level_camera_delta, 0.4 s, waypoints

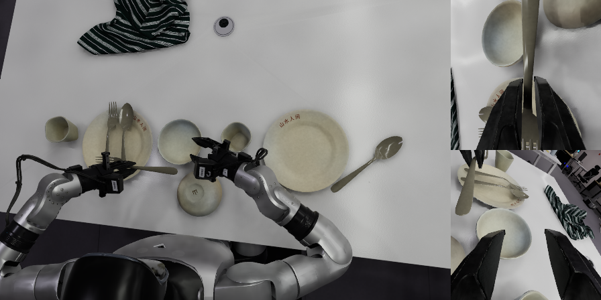R -195 709 121, -83 33 45, 25 -50 83, 36. L -356 743 86, 55 77 32, -13 46 -88, 8. Camera 850, -17 97 16, 98 18 0

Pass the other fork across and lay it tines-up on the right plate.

R500500500500500500499 L563481562519516498492
